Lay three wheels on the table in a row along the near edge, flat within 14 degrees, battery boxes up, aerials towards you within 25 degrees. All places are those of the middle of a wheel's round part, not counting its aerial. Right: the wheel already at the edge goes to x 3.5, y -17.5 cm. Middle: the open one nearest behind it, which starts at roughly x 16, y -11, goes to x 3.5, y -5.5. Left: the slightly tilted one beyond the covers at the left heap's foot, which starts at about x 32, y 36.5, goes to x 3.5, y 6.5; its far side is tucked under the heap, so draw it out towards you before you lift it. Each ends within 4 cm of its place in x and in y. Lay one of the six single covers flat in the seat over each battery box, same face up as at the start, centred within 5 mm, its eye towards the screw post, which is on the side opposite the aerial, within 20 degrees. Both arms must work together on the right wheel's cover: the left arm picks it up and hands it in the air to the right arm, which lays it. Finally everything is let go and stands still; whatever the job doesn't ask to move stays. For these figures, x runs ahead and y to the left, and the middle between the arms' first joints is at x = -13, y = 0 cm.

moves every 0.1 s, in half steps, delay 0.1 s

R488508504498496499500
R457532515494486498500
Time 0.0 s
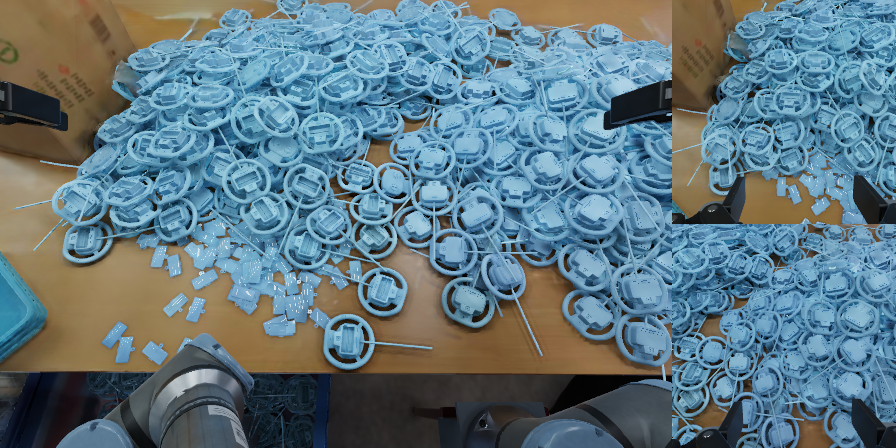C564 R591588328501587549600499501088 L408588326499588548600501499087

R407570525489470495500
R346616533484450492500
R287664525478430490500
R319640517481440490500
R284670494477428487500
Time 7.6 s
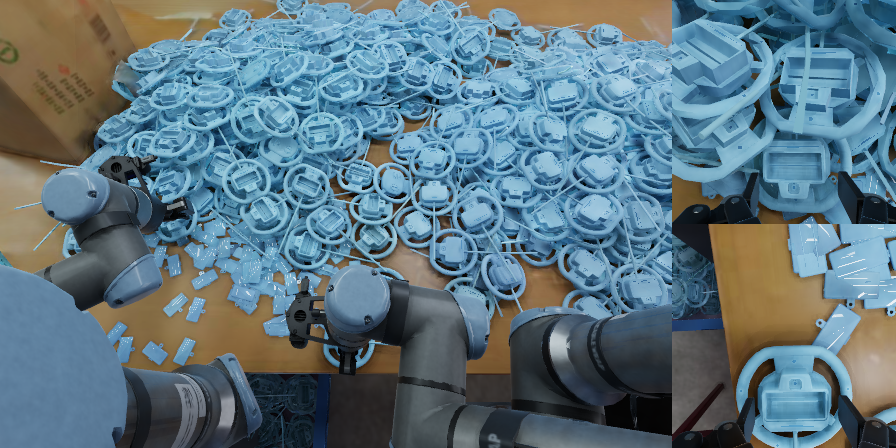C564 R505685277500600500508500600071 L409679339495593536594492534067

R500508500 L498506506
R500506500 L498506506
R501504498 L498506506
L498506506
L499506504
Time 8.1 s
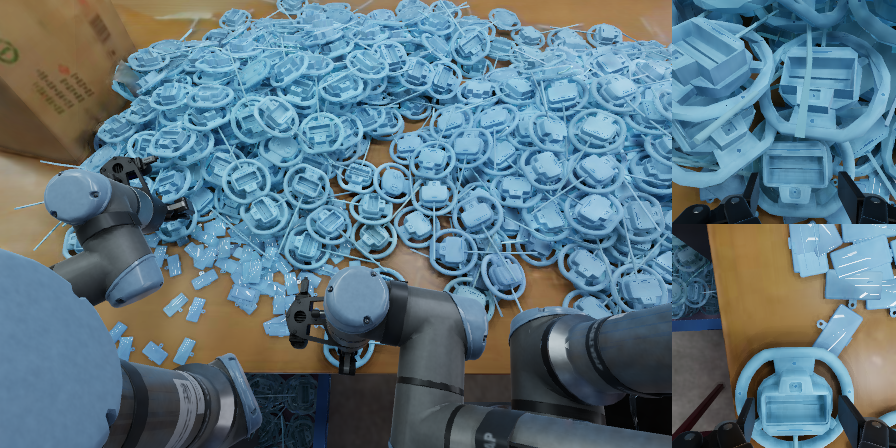C564 R505686277500600500508500600071 L409680340495593536594492534067

L499506504
L499506504
L499506504
L499508504
L499508504
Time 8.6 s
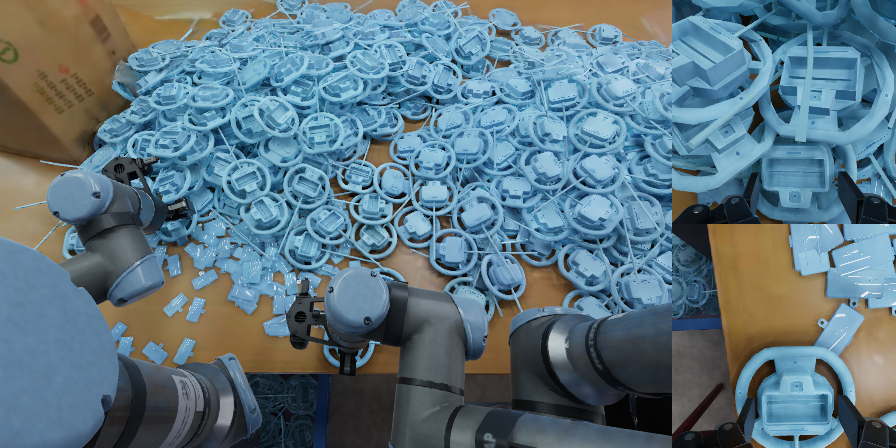C564 R506686277500600500508500600071 L409681340495593536594492534067

L499506504
L501504503
hold
hold
hold
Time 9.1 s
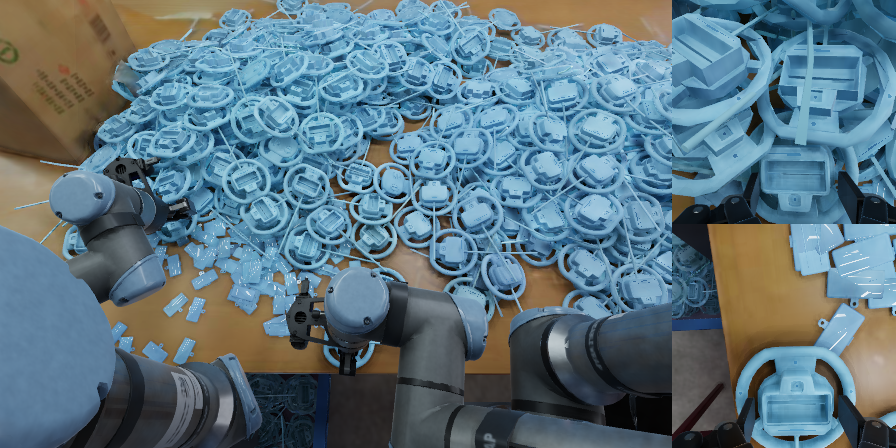C564 R506686277500600500508500600071 L409682341495593536594492534067

hold
L501478491
L504458479
L513438448
L520424422
L519438428
L515458445
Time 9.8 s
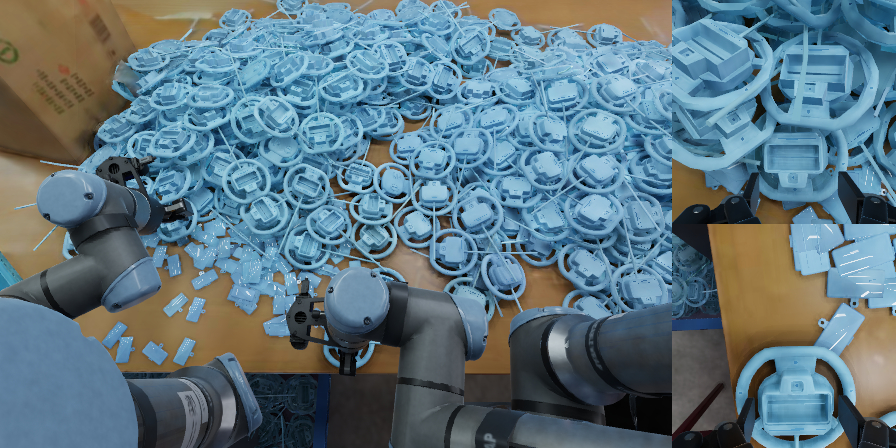C564 R506686277500600500508500600071 L410676336495593536594492534067

L509476468
L505490482
L504496491
L502498494
hold
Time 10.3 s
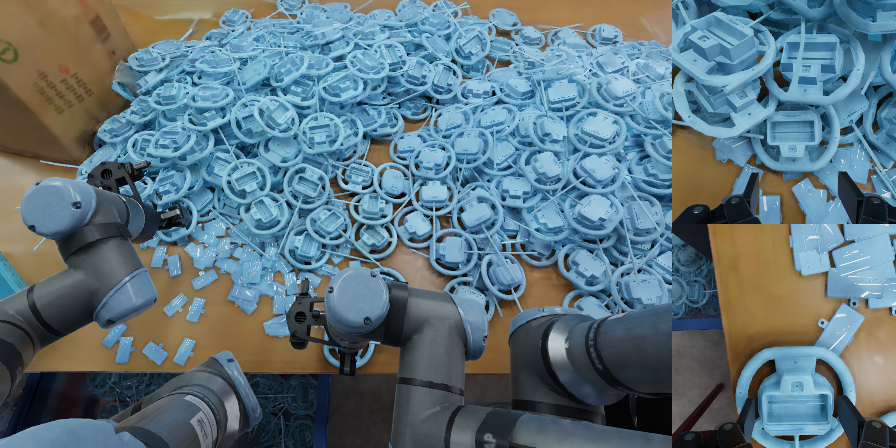C564 R506686277500600500508500600071 L412672331495593536594492534067

hold
hold
hold
hold
L495508511508498496500
L492514519516498494500
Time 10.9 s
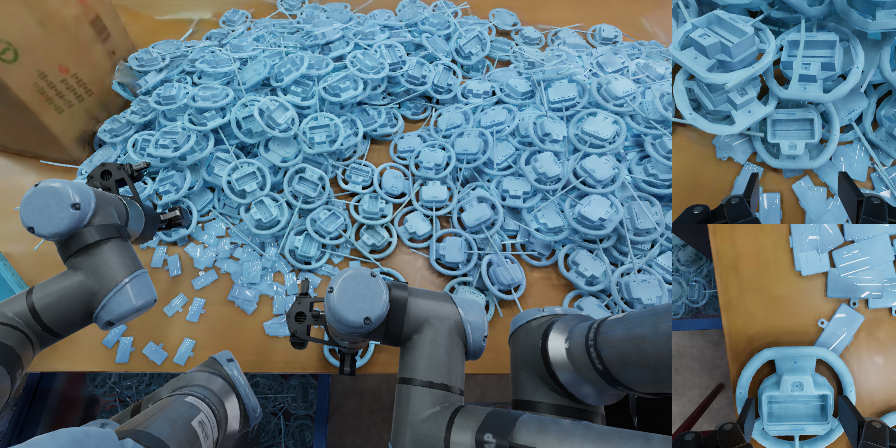C564 R506686277500600500508500600071 L412672330495593536594491534067

L489520524524498492500
L488522526527498492500
L489522524527498492500
L490520522524498492500
L490518522523498494500
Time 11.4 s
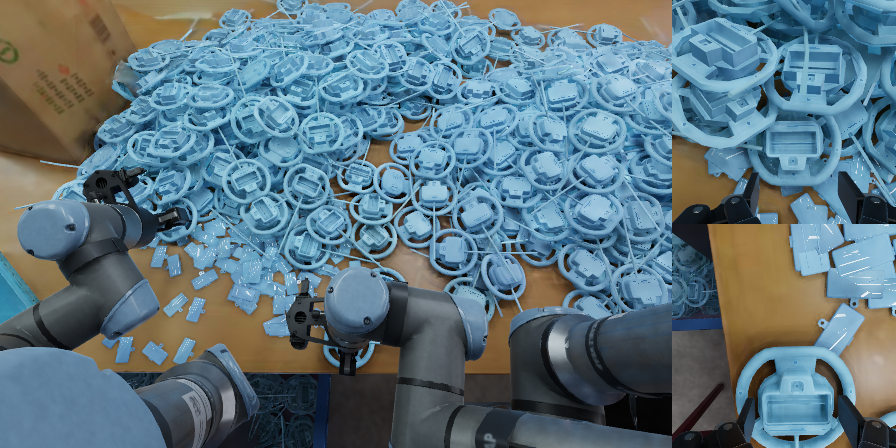C564 R506686277500600500508500600071 L410674333499589546593484534067

L491516521522498493500
L492514519520498494500
L493514517518498495500
L494512513515498495500
L497512512511498498500
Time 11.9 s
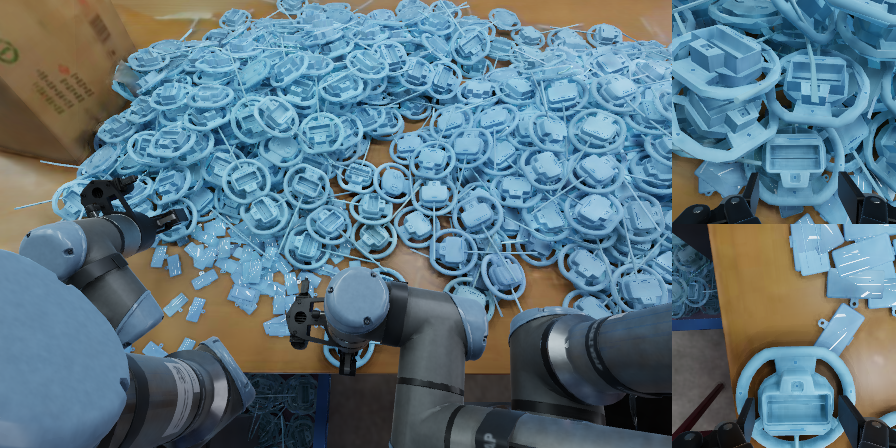C564 R506686277500600500508500600071 L409677337501583556592477533067

L498510511508500498500
L498510511
L499510509
L499510509
L500510507
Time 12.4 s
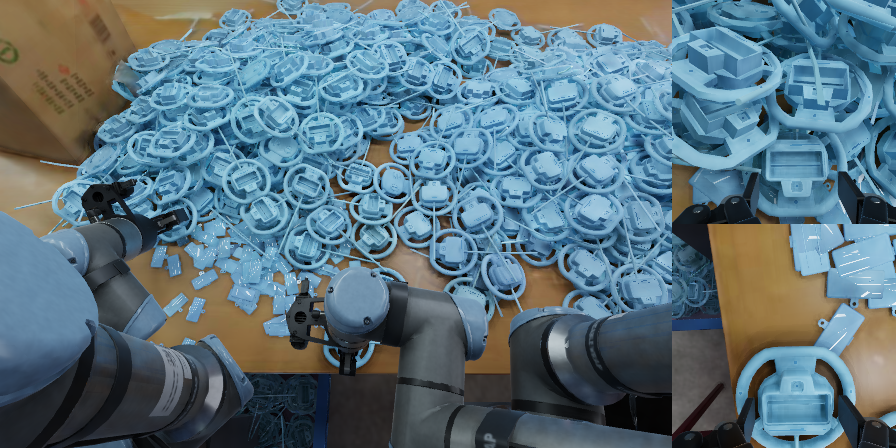C564 R505686277500600500508500600071 L409678338502581559591475532067

L500508507
L500506507
L500506507
L498506506
L498506506
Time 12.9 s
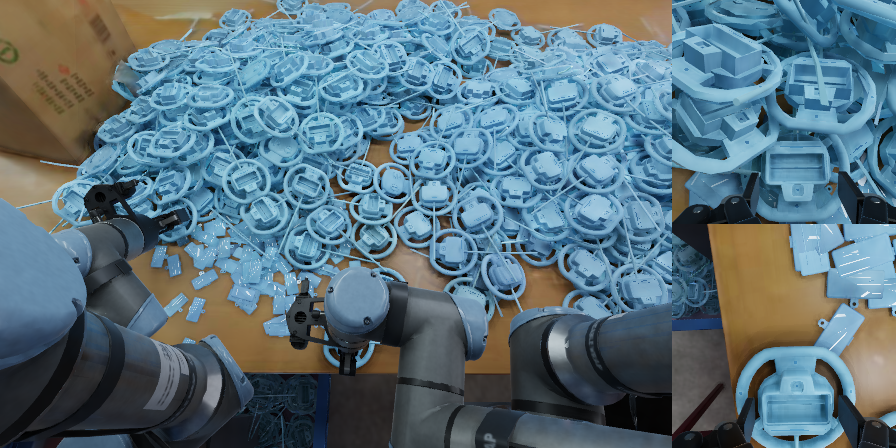C564 R505686277500600500508500600071 L409680339502580559591475532067

L498506506501500498500
L498506506
L500506507
L498506506
L498504506
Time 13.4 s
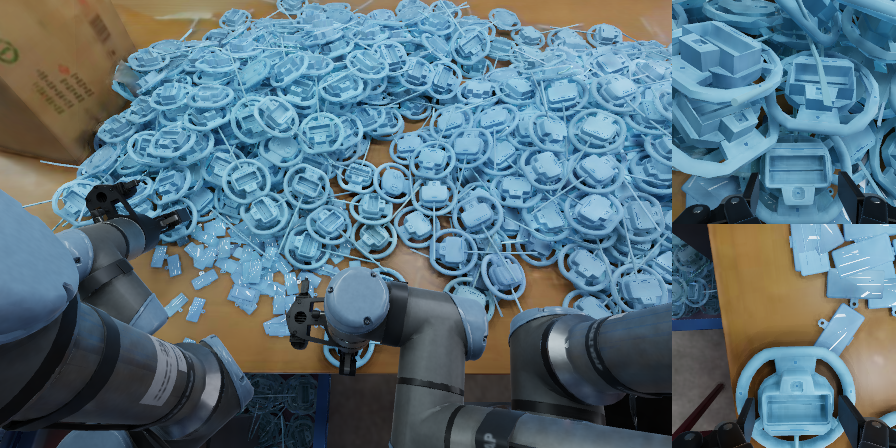C564 R505686277500600500508500600071 L409681340502580560591474532067

L498504506
L499502504
L499502504
hold
hold
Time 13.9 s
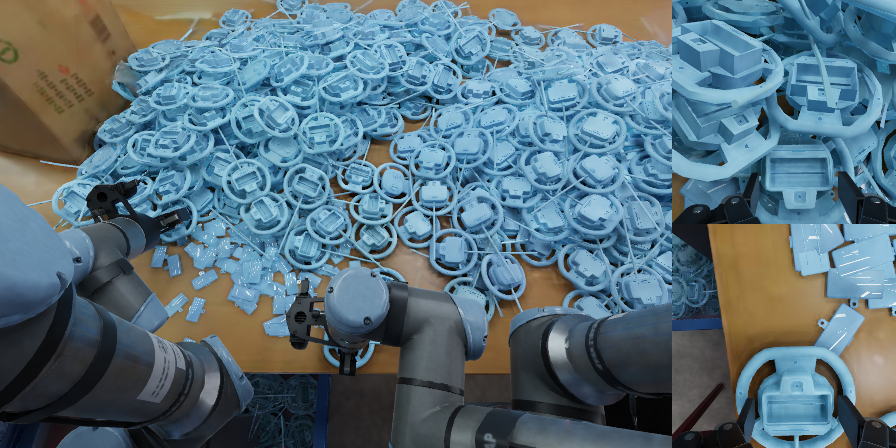C564 R505686277500600500508500600071 L408681340502580560591474532067

hold
hold
hold
hold
R500500500501500498460 L501500498502498501460
R500500500501500498460 L501500498502498501460
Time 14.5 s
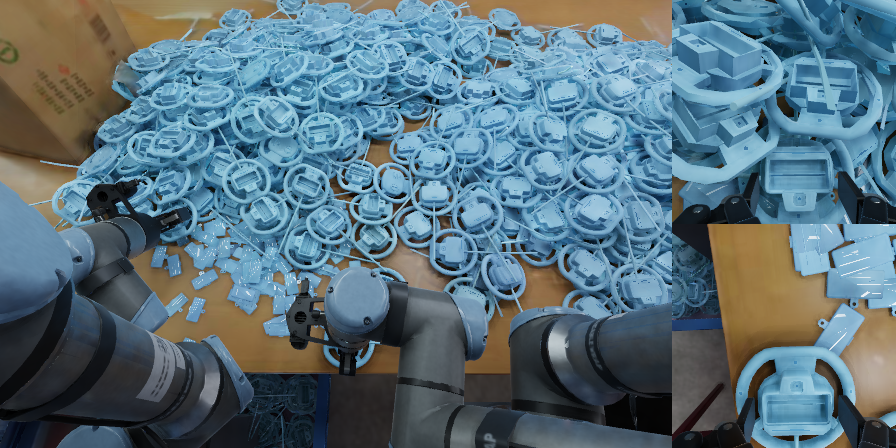C564 R505686277500600500508500600071 L408682341502580560591474532067

R500500500501500498460 L501500498502498501460
hold
R500500500500500500460 L501500498500500500460
R500500500500500500460 L501500498500500500460
R503490499500504500460 L504500491497500501460
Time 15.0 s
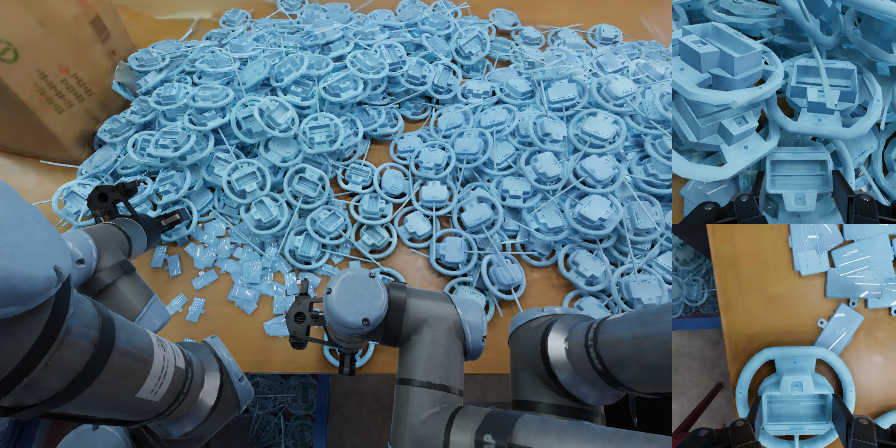C564 R506686277501600501508499600059 L408681341501580560591474532058

R506478499500508500490 L508500481494500501490
R507472500500510500490 L510500478494500501490
R516472498499524502490 L513500470491500503490
R526478498499538502490 L513500466489500505490
R535482497499550502490 L516500461485500509490
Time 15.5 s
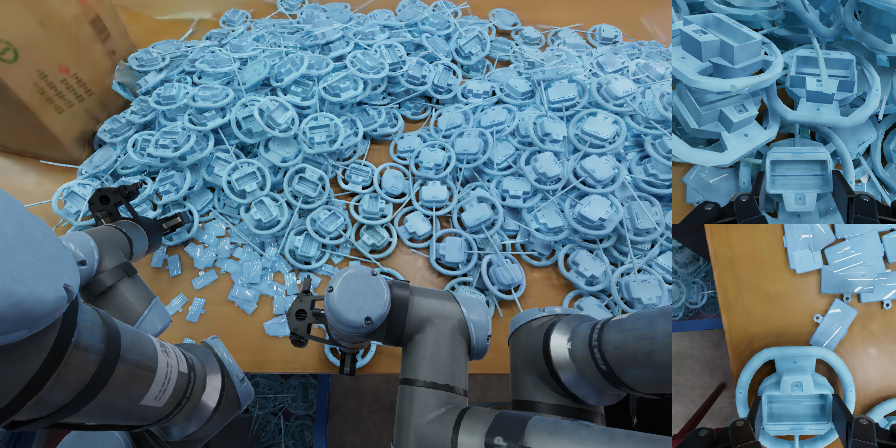C564 R506683277501600501513499599059 L410682338501581558591475533057

R544488495499560502490 L516498458482500510490
R537492495500548500490 L513498466485500509490
R538494497500550500490 L513496466483498511490
R539494495500552500490 L514494464481498511490
R544496495499556502490 L515490462478498512490
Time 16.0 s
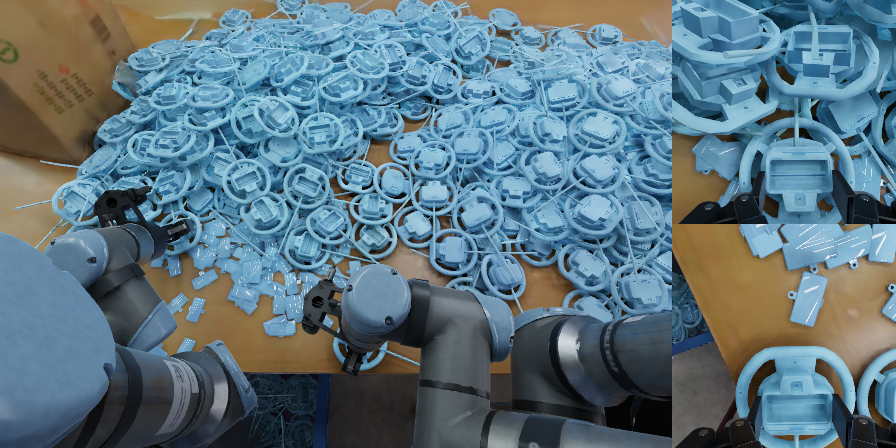C564 R512681277501600500539500592059 L412682332497586551592482535057

R547496495499558502490 L516486461477500513490
R549498494499558502490 L515484459477500513490
R549500494500558500490 L516482458477500513490
R541500496500546500490 L512484467482500510490
R541502496500544500490 L512484467483500508490
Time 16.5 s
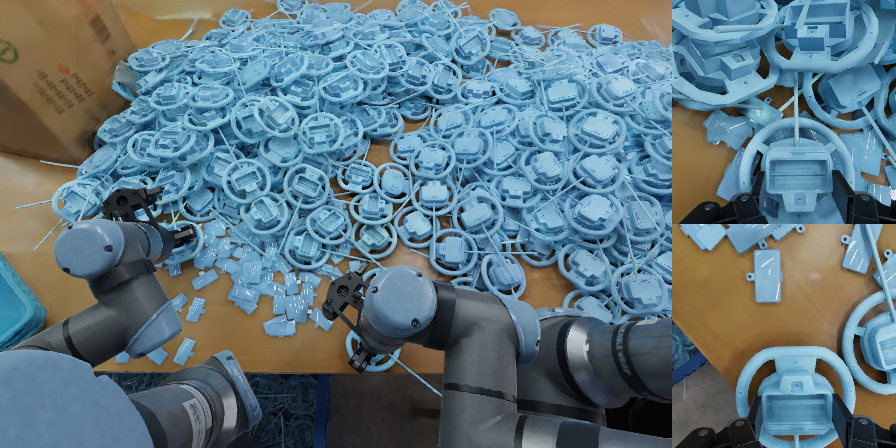C564 R518681276500600500564500577059 L414680326491591541593493537057

R541502496500544500490 L512482467483500508490
R533502498500534500490 L509486475487500506490
R535502497500538500490 L512486472488500504490
R538504497500542500490 L513486470490500501490
R533504498500534500490 L509488475493500500490
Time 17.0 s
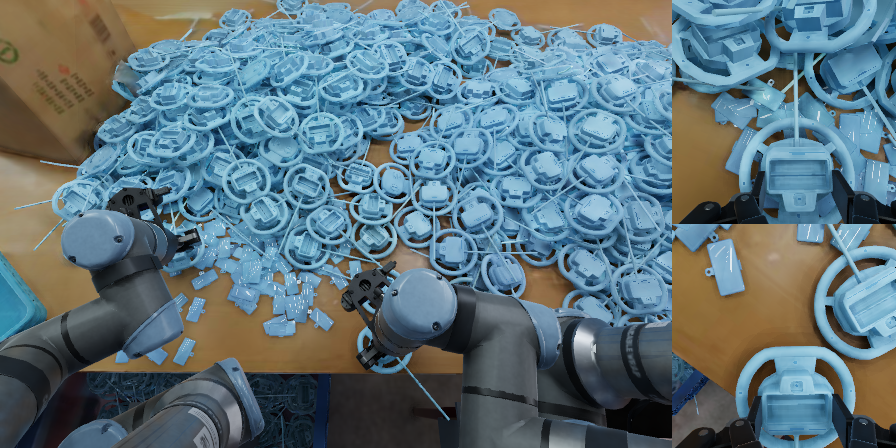C564 R524681275500600500578500562059 L416678321488594533593499537057

R535504497500538500490 L512490472
R538504497500540500490 L512490467
R530502498500532500490 L510492473
R531502497500534500490 L513494470
R533502498500534500490 L512494467502500501490
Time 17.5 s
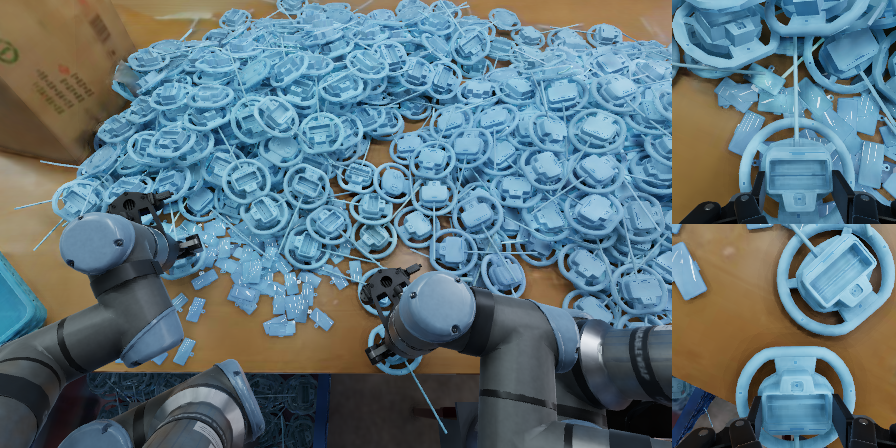C564 R529681275500600500589500546059 L418677317488594531593500537057

R537504495500538500490 L514494461
R537504495500538500490 L518492459
R534504496500536500490 L519492457504500501490
R533502498500534500490 L520490458
R530502498500532500490 L520490458504498501490
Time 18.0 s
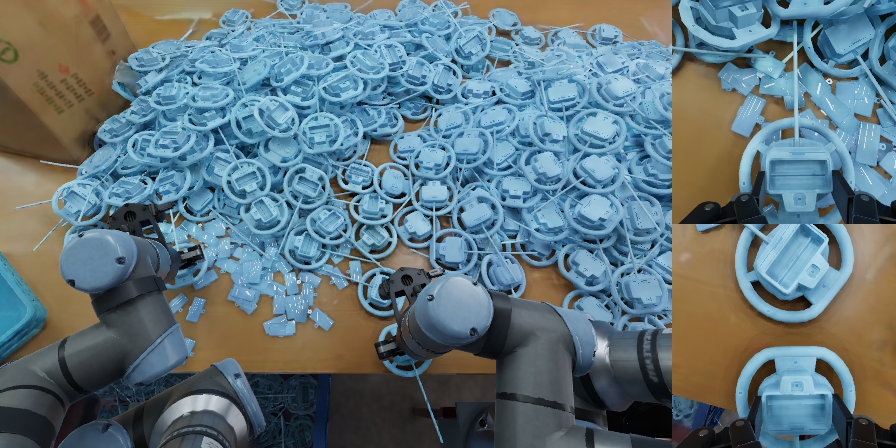C564 R533682274501600500596499528059 L420676311487594532593500537057

R523502498500524500490 L516492468
R520502499500520500490 L520488473502490501490
R518502498500518500490 L524484475502484501490
R517502499502518501490 L528480475502476501490
R517502499502518501490 L533476476503472502490
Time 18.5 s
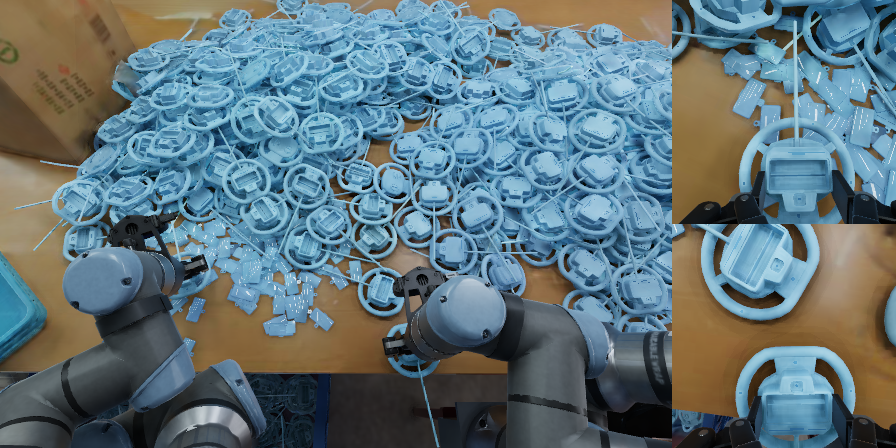C564 R537682274501600500599499516059 L424674306486593533591500541057

R516502498500516500490 L533472479503470502490
R513502499500512500490 L533470479503470502490
R510502499500510500490 L535470480503470502490
R508502498500508500490 L535470480503470502490
R507502500499506502490 L530474484503474502490
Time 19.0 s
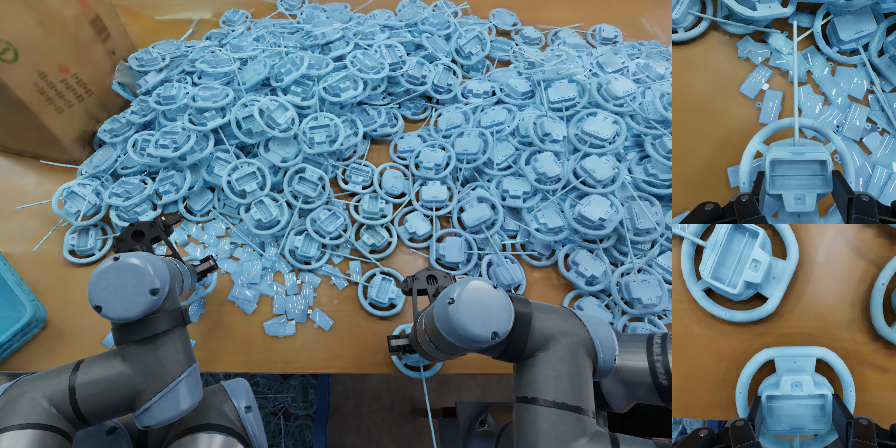C564 R539682274501600500600499509059 L429671302480593531584500554057

R507502500499506502490 L530474484503474502490
R507502500499508502490 L530474484503474502490
R506502499500508500490 L531472482503472502490
R506504499500508500490 L534472482502470501490
R506504499500508500490 L530474484502474501490
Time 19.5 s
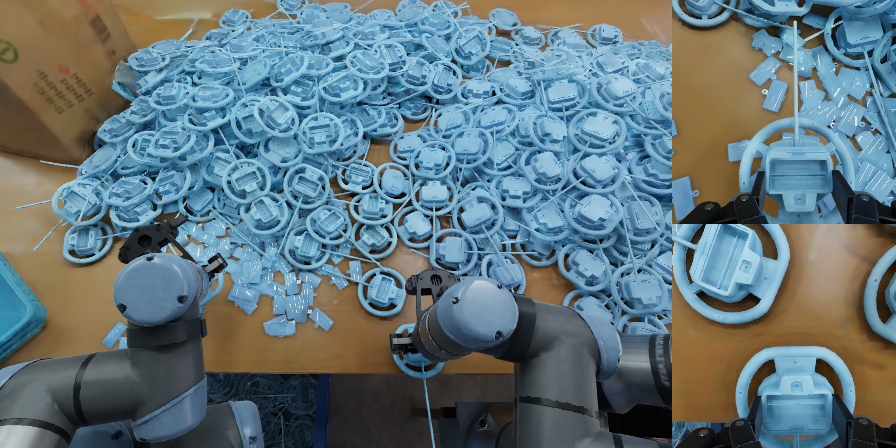C564 R540682274500600500600500505059 L433667300475592529575500566057

R506504499500506500490 L530476484502474501490
R506506499 L531476482502472501490
R506506499 L534476482503470502490
R506506499500504500490 L530478484503474502490
R506506499 L533480483503472502490
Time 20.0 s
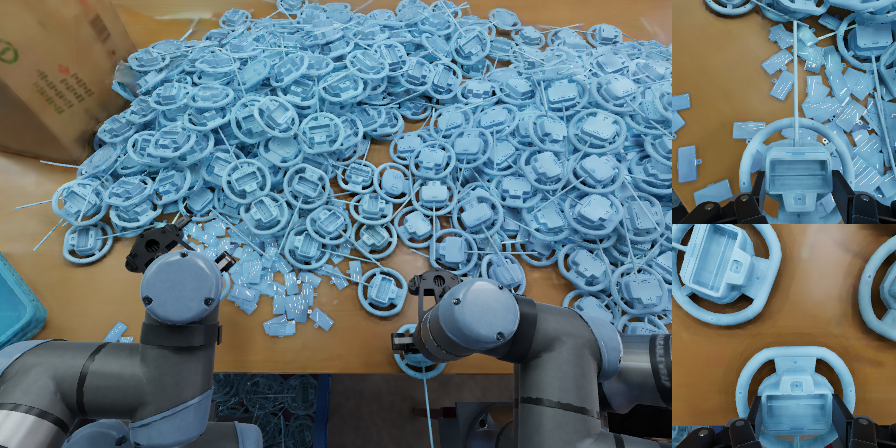C564 R540683273501600500600499502059 L438664297470592526565500576057

R503506499 L534482482502472504490
R503508499 L538484479501470503490
R500508500 L539488478501462503490
R500510500 L539490478501456503490
R500510500 L539496478502448501490
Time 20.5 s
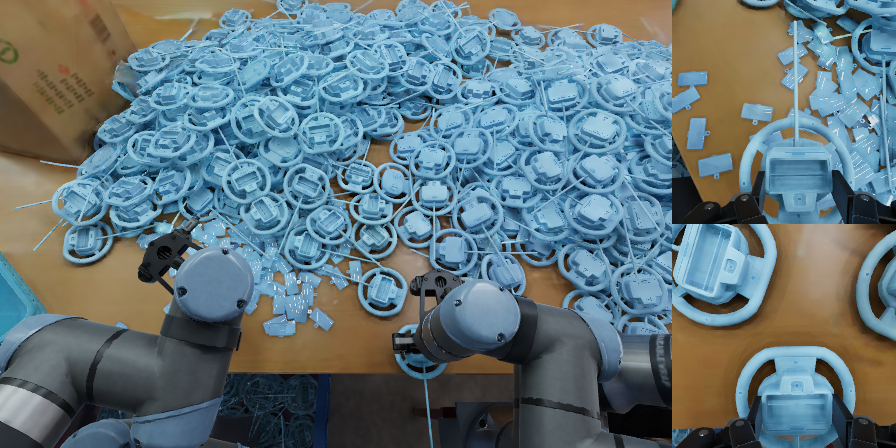C564 R541684273500600500600500501059 L443662294465591522552500585057

R500510500 L539498478502444501490
R500510500 L539504478502440501490
R500508500 L540506476500436500490
R500508500 L540510476500436500490
R500508500 L540514476500434500490
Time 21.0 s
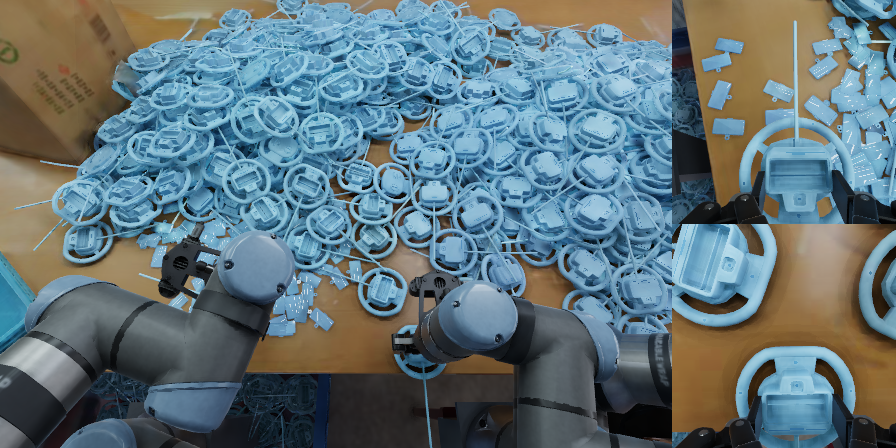C564 R541685273500600500600500501059 L449662290460591511525499597057

R502506501 L540516476500434500490
R502504501 L539520478500436500490
R502504501 L529516481499450502490
R503502499 L531516482499450502490
R501502498 L531516482500450500490
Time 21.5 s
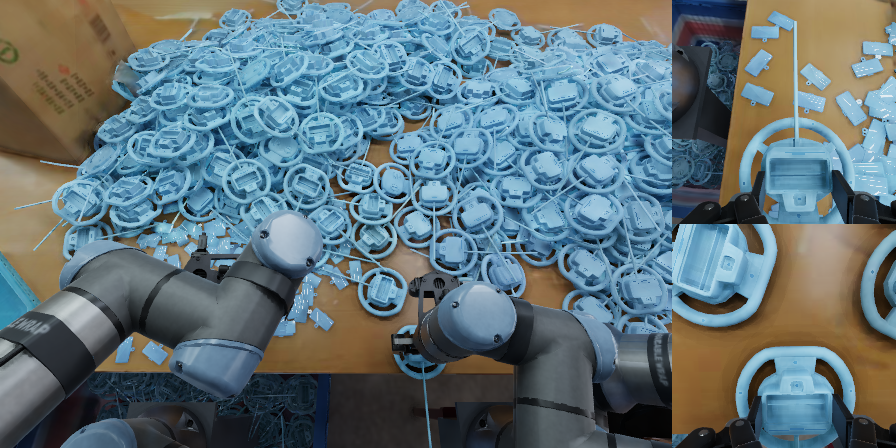C564 R541686273500600500600500501059 L455665287458591497492499600057

L526512486500460500490
L527514484500456500490
L528516483500454500490
L532518480500448500490
L535520480500442500490
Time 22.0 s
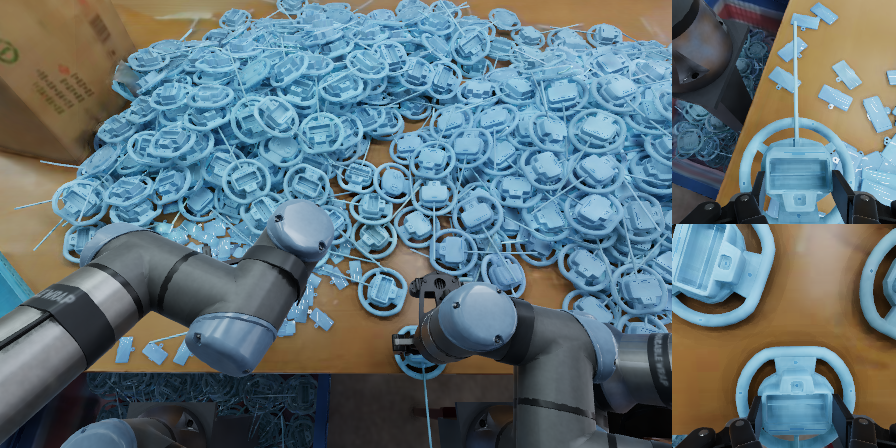C564 R541686273500600500600500501059 L459667284460591488469499595057

L530516484500454500490
L530516484500452500490
L533516483500450500490
L526512486500460500490
L529514485500456500490
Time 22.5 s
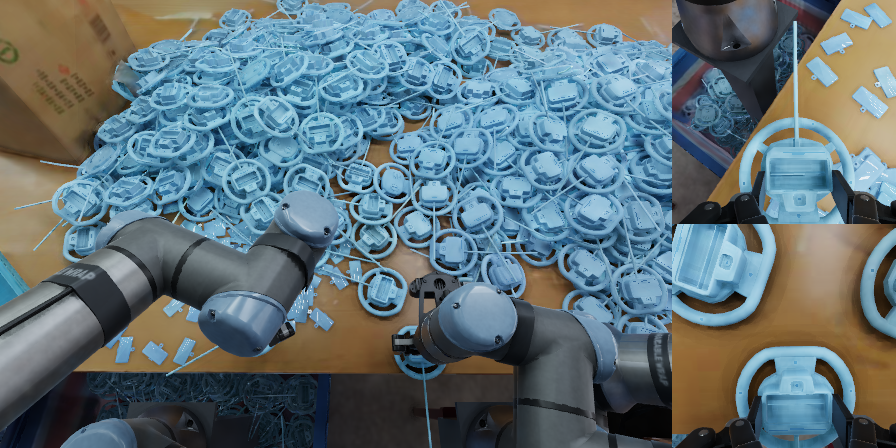C564 R541686273500600500600500501059 L463670281465591478445499584057

L529516485500454500490
L533518483498448499490
L537520481498442499490
L529516485498454499490
L530516484500452500490
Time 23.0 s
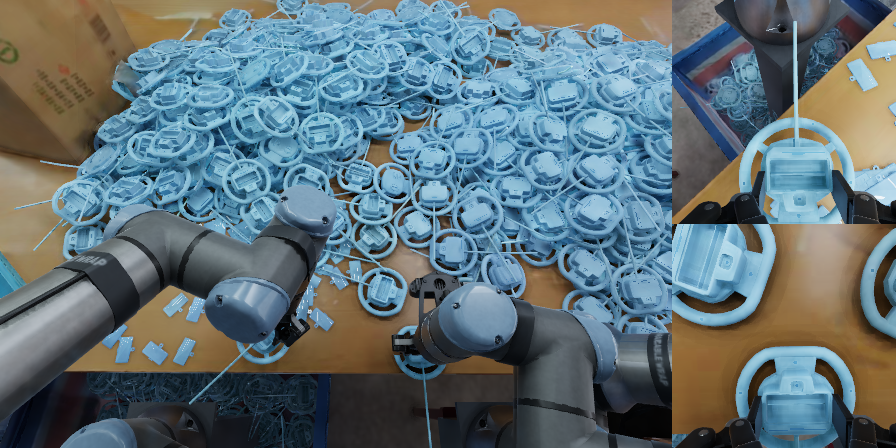C564 R541686273500600500600500501059 L468673279471591469426499567057

L532516485500450500490
L525512488500458500490
L527516484500456500490
L530516484500454500490
L531518482500450500490
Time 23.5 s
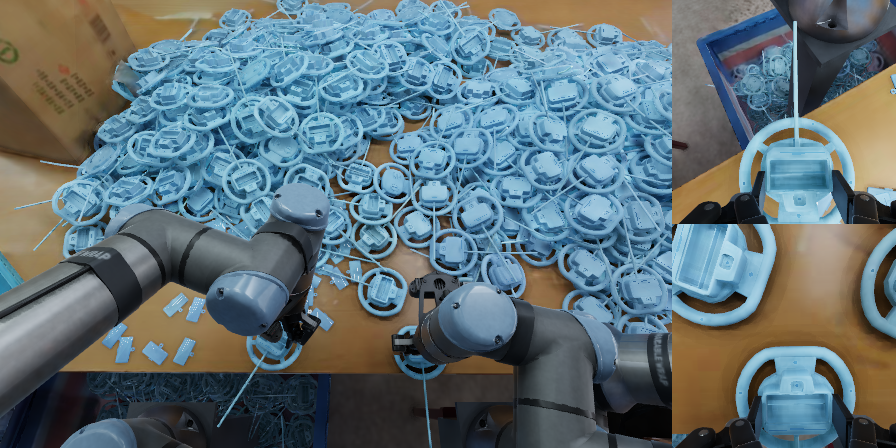C564 R541686273500600500600500501059 L472675276479591464412499548057

L533518483500448500490
L525514488500460500490
L525514488498462499490
L522514488498464499490
L522512488498464499490
